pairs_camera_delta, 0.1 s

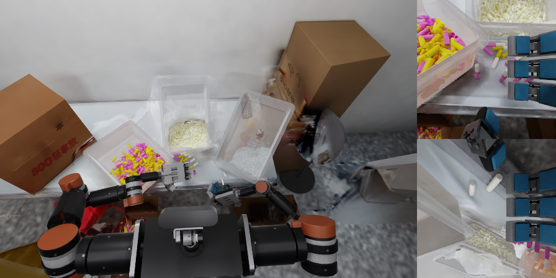R 92 299 1427, -4 -64 77, 100 -1 4, 13, tips -99 -72 131, -88 -94 124, -63 -110 120, -37 -124 115. L -192 231 1320, -38 12 92, 73 -57 38, 26, tips -102 68 134, -94 107 130, -66 120 127, -38 132 120. Camera 1370, 1 -53 -84

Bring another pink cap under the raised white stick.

R: position x=-1 y=-1 z=+2 rotation rx=-0.1 ry=-0.1 rz=+0.1 grip=+2 thumb thumb_x=+1 thumb_y=+0 thumb_z=+0 index index_x=+0 index_y=+0 index_z=+0 middle middle_x=+0 middle_y=+1 middle_z=-1 ring ring_x=+0 ring_y=+1 ring_z=-1 | L: position x=+0 y=+0 z=+0 rotation rx=+0.1 ry=-0.1 rz=+0.0 grip=+2 thumb thumb_x=+1 thumb_y=+1 thumb_z=+0 index index_x=+1 index_y=-1 index_z=-1 middle middle_x=+0 middle_y=-1 middle_z=-1 ring ring_x=+0 ring_y=+0 ring_z=+0
